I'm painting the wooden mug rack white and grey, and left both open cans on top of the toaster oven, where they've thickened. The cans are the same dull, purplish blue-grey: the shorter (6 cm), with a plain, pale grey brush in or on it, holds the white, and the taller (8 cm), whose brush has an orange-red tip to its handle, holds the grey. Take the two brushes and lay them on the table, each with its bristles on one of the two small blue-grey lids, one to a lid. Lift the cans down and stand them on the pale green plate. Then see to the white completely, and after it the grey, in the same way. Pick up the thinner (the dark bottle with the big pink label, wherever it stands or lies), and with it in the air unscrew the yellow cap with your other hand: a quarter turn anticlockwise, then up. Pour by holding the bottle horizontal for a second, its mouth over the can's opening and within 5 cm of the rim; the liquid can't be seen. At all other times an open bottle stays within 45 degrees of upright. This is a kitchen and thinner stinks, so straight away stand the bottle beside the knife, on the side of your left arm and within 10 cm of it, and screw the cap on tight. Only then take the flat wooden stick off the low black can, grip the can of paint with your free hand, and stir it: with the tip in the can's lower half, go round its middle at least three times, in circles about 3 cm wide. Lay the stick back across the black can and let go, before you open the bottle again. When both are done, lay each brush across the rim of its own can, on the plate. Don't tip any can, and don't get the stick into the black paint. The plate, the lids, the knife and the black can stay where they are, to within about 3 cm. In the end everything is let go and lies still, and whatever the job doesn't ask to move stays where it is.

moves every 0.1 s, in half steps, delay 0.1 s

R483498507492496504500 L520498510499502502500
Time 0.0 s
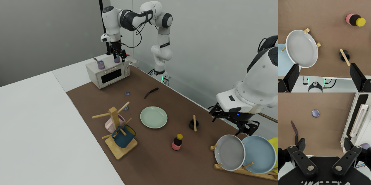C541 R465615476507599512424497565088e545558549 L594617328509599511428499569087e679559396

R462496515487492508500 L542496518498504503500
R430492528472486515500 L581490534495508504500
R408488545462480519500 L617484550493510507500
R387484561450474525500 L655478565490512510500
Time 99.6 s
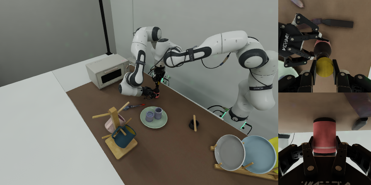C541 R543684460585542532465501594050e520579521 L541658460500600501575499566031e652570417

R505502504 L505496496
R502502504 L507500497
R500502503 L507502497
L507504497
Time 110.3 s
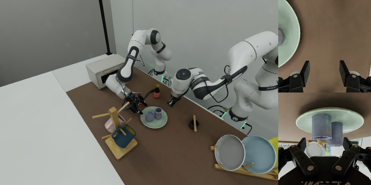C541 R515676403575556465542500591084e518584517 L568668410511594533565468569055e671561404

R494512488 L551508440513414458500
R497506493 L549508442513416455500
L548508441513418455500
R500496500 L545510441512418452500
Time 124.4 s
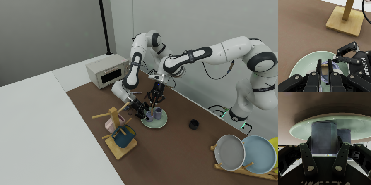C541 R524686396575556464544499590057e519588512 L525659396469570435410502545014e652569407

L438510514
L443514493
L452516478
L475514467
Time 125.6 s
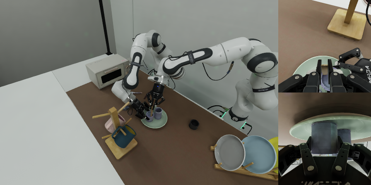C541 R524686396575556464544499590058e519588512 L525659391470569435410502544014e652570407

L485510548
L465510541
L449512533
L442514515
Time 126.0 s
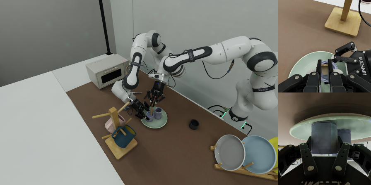C541 R524686396575556464544499590058e519588512 L524658397468569435411501545014e652569408

L440516498
L456518478
L473514466
L499510460
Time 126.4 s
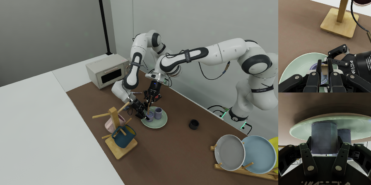C541 R524686396575556464544499590058e519588512 L519658396469570435410500544014e648572407

L518506458
L533506472
L546506484
L549504503
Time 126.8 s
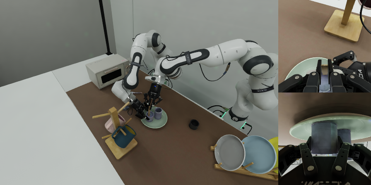C541 R524686396575556464544499590058e519588512 L520659391471570435409501542014e649572406

L545502520
L526504536
L506506546
L483510547
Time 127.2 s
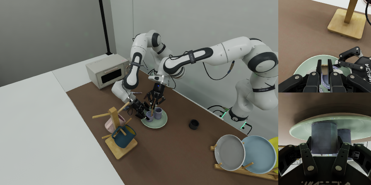C541 R524686396575556464544499590058e519588512 L525659392470569435410502544014e652569407

L466512544
L452512529
L441514517
L445516497
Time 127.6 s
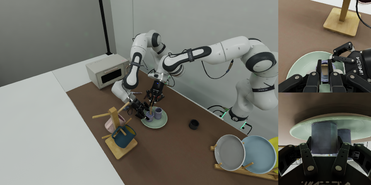C541 R524686396575556464544498590058e519588512 L523658397468569435411501545014e651570408

L452516480
L476514468
L496510458
L518508461
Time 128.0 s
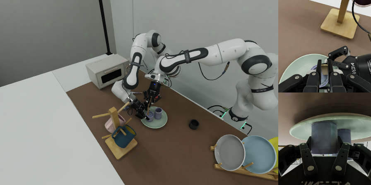C541 R524686396575556464544498590058e519588512 L519659395469570435410500543014e648572407

L533506467
L545506486
L552504500
L541502522
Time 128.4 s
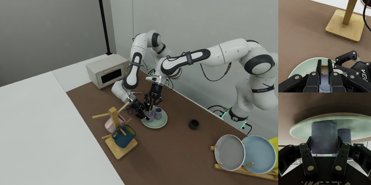C541 R524686396575556464544499590058e519588512 L522660390471570435409502542014e650571406

L529504535
L504506545
L485510551
L467512543
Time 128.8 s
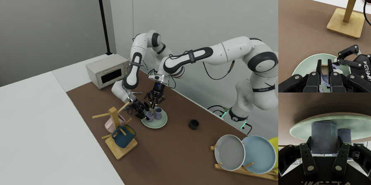C541 R524686396575556464544499590058e519588512 L525659394469569435411502545014e652569407

L449512533
L443512513
L440516498
L456516478
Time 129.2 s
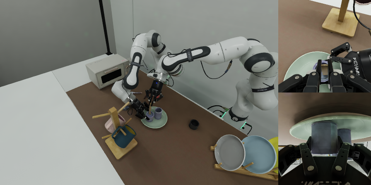C541 R524686396575556464544499590058e519588512 L521658398468569435410501545014e650571408

L472514467
L499510460
L518508458
L518508488
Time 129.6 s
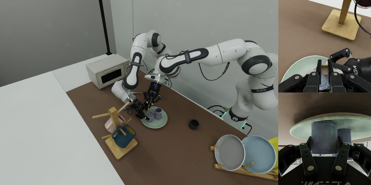C541 R524686396575556464544499590058e519588512 L519659393470569435409501542014e648572407

L520508517
L514506525
L510504524
L507504515
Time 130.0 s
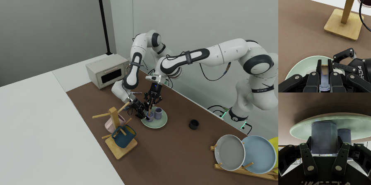C541 R524686396575556464544499590058e519588512 L521659393470570435410502543014e649572407

L506504509
L504504508
L504504508
L504504505
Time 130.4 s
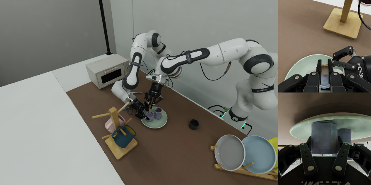C541 R524686396575556464544499590058e519588512 L521660394470570435410502544014e649571407

L503502502
hold
hold
hold
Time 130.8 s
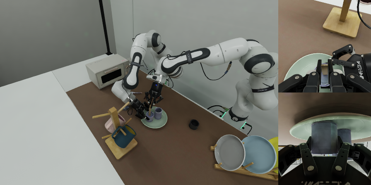C541 R524686396575556464544499590058e519588512 L521660395469570436410501545014e650571407

hold
hold
hold
hold
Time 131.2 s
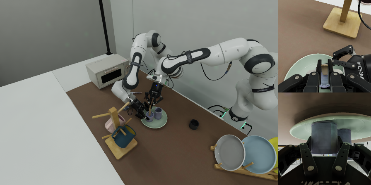C541 R524686396575556464544499590058e519588512 L521660394469570436410501544014e650571407

L500502503
R500500500499498502524 L500480503
R500500500499498502524 L499458502
R500500500499498502524 L500424500
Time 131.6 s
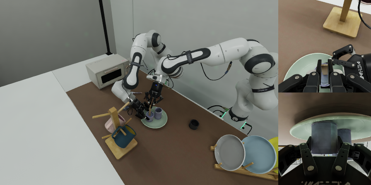C541 R524686396575556464544499590061e519588512 L522659395469570436410500544014e650570407

R500502500500498500518 L500396497
R502502501500498500505 L509380491502500494490
R503504502 L518374488506500492490
R503504502 L554372477524498483490
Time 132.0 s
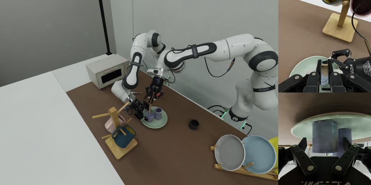C541 R524686396574556464544499590081e519588512 L522646395468572438410498544014e655567407

L583370466541496478490
R486488509 L620380451560496472490
R468474517 L643388443571496470490
R443454528 L662432439581496467490
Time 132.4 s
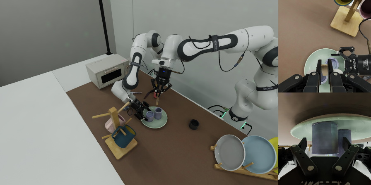C541 R524686396575556464544499590081e519588512 L534629391479588457408497540014e667562407

R422438540 L670474438587496464490
R424436544 L664536443587496464490
R435440542 L654580451585496468490
R462456532 L637618461578498470490
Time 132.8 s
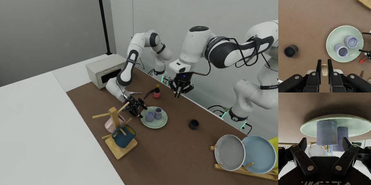C541 R513680399575556464543500590081e516588514 L560623381496600500406496533014e679558407

R486472522 L627638471573498474490
R502482514 L614648479566500476490
R508488513 L603654480564500477490
R506488512 L591658484558502478490
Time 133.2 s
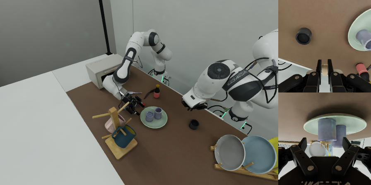C541 R509677401575555464543501590081e515587516 L580643375507593536404497528014e680559402

R506488512 L582660482556502481490
R506488512 L565646485549502483490
R505490511 L554630487542502486490
R503496510 L536596491533502489490
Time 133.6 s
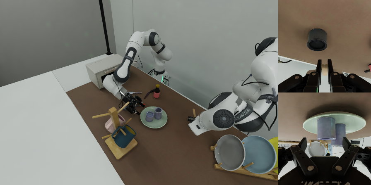C541 R510676401575555464543500590081e516586516 L593666371515580558403500525014e673562393

R503500510 L522568496526504494490
R503504507 L509534501517504497490
R502504504 L500512503513506499490
L496498502507506500490
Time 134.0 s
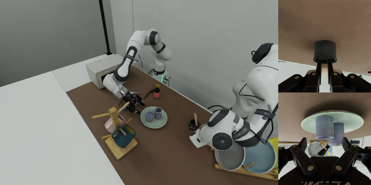C541 R510675403575556465543499590081e517585517 L598678370517573566403501524014e667565386

L494492501507506500490
L494494501506504502490
R498500496 L494494501506504502490
R498500496 L494496498504504501490
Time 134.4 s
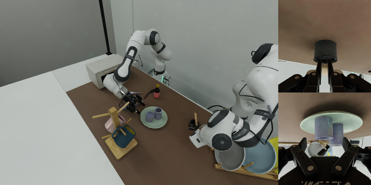C541 R510676403575556465543498590081e517585517 L598678370517572567403501525014e667565386

R498500496 L494500498
R498500496 L494504498
R498500496 L496506499
R498500496 L496506502
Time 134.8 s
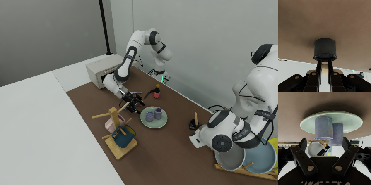C541 R510676403575556465543498590081e517585517 L598677370518571568403500526014e666566385

R498500496
R498500496
hold
L503496500
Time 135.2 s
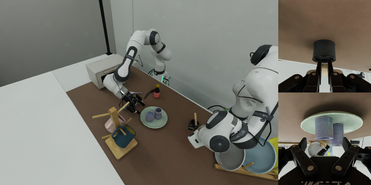C541 R510676403575556465543499590081e517585517 L597678370519571568404500526014e665567385

L503496500
L503496500
L503496502
L503498502
L503512502
L503526502502500501490
L503534502
L503540502
L500542500
L498540499
L497532498
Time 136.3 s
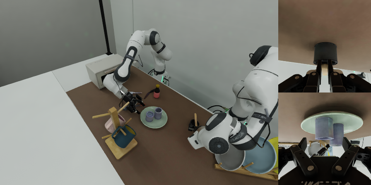C541 R510676403575556465543499590081e517585517 L598681371519570569404500527014e664567384

L497526498
L497520498
L497518498
L497516498
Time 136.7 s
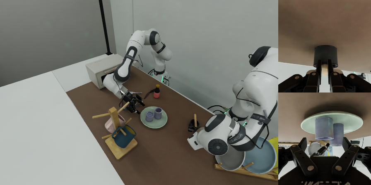C541 R510676403575556465543499590081e517585517 L598682371520570569404500527014e664568383

L497516498
L498514499
L500512500
L500506500
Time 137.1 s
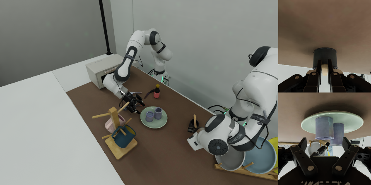C541 R510675403575556465543499590081e517585517 L598684370518570569404500526014e663568383

hold
hold
hold
hold
L500498500500500500526
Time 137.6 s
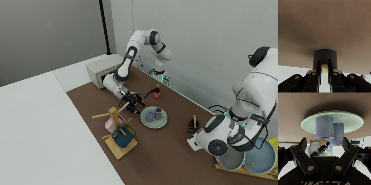C541 R510675403575556465543499590081e517585517 L598685370518570569404499526014e663568383

L500498500500500500526
L500498500500500500526
L500498500500500500515
hold
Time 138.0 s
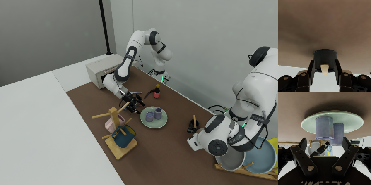C541 R510675403575556465543499590081e517585517 L598685370518570569404499526039e663568383

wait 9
R508500523501494498500
R516502543500490497500
R531504584500478493500
R541506624500468490500
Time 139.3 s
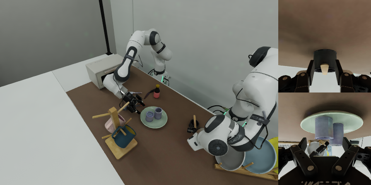C541 R511676404576555466541500591081e516585517 L598685370518570569404499526040e663568383

R554506667499458487500
R560504697501452488500
R567500711501450488500
R571496716503450490500
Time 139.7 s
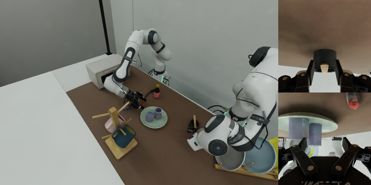C541 R517678422586547480523500597081e515584520 L598685370518570569404499526040e663568383

R570494701503454492500
R564492684503458492500
R552492651504466495500
R541492624504474498500
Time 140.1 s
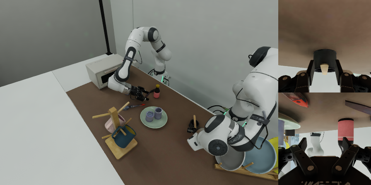C541 R525679445591541499501501600081e516580525 L598685370518570569404499526040e663568383

R527492589504482501500
R518490567505488504500
R511488553506492505500
R508488547506494505500
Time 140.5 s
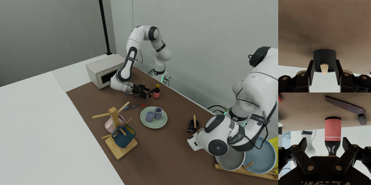C541 R529679453592539505494502600081e517578526 L598685370518570569404499526040e663568383

R507488545506494505500
R507490545506494505500
R505490538505496504500
R504492525
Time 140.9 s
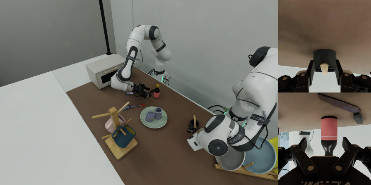C541 R529679456592540507492500600081e518577527 L598685370518570569404499526040e663568383

R502494514
R499498504
hold
R498504496
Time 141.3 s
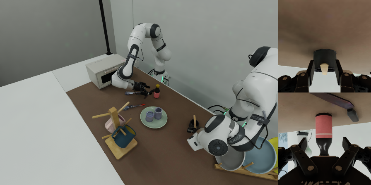C541 R530677459591541508491499600081e520574529 L598685370518570569404499526040e663568383

R496506495
R496506495
R496506495
R497506493
R499506494
R499506494
R499504494
R497504493
R497502493
R496500492
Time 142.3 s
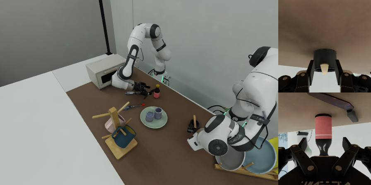C541 R530678460591540508492499600081e519575529 L598685370518570569404499526040e663568383

R497498493
R497498493
hold
hold
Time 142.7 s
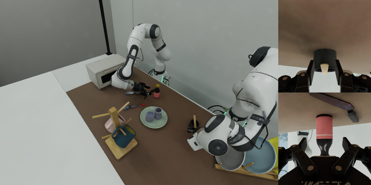C541 R529678459591540508492499600081e519575528 L598685370518570569404499526040e663568383

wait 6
R515506503
R529512504
R550522506
R566530508
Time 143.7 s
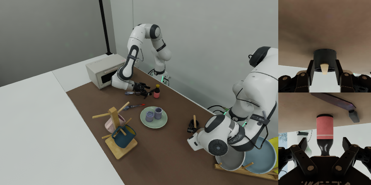C541 R531678459591540509491499600081e519575528 L598685370518570569404499526040e663568383

R570530509
R570526509
R557518509
R546512508496504502500
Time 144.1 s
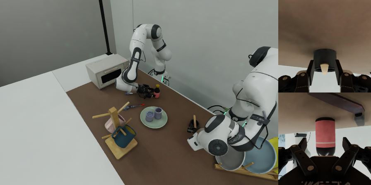C541 R539683459591540511489498599081e521575526 L598685370518570569404499526040e663568383

R531504508496506502500
R523498506496506502500
R515494506498506503500
R514492505498506503500
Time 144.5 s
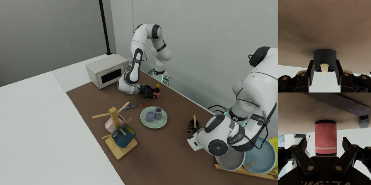C541 R542685459591539511489498599081e521575526 L598685370518570569404499526040e663568383

R514492505498506503500
R514492508
R510492510
R506494509
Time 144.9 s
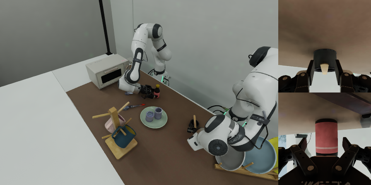C541 R543684459591540509491498600081e523574527 L598685370518570569404499526040e663568383

R501496506
hold
R497502498
R498504496
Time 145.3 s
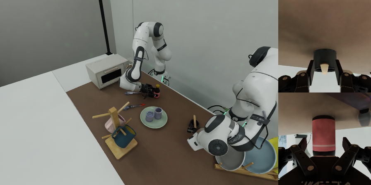C541 R544683461591541508492498600081e524572528 L598685370518570569404499526040e663568383

R498504496
R499504494
R501504496
R499504494
R499504494
R498504496
R498504496
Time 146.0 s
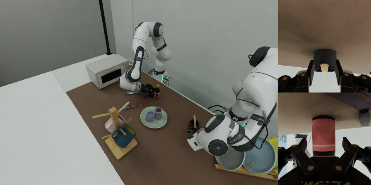C541 R544684461591541508492499600081e524572528 L598685370518570569404499526040e663568383

R496502495
R496500495
R496498495
R498498496
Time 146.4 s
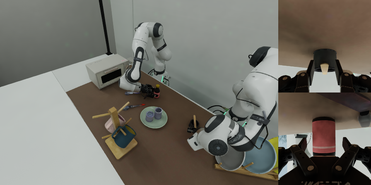C541 R544684460591541508492498600081e524573528 L598685370518570569404499526040e663568383

hold
hold
hold
hold
R502498501500498500460 L500500500500500500518
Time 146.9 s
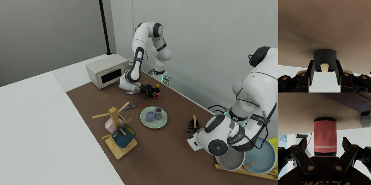C541 R544684460591541508492499600081e523573528 L598685370518570569404499526040e663568383

R500498503500498500460 L500500500500500500518
R500498503500498500460 L500500500500500500516
R500498503500500500460
R499500502500500500460
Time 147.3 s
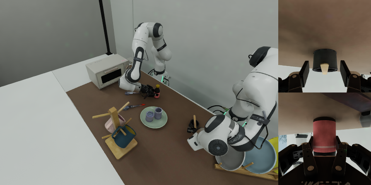C541 R544684460591541508492499600050e523573528 L598685370518570569404499526058e663568383

R499498502500500500460
R499498502500500500460
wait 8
L496484485
L492470470
L476448482496510505500
